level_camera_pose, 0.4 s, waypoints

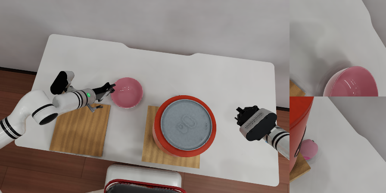R 355 727 164, -12 79 60, 65 -40 65, 0. L -135 774 258, 41 81 42, 64 -59 50, 0. Camera 829, 0 96 29, 100 0 0
R589682291488579560565460565000 L466693315541581542564441550000

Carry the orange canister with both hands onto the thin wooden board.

R582680287482585550558469575000 L473689307541585533557448563000
